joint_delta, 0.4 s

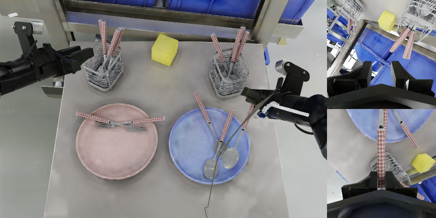R joints -2 88 -59 36 36 -10, 390 -239 121, 54 30 -78, 15 88 44, 11. L joints 3 94 -73 -73 46 59, 449 174 222, 63 -67 -38, 47 73 -50, 32. Camera -2 8 860, 44 -3 -90, 1 -100 3

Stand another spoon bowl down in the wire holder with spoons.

R481454442441450487489 L464491520610487217501
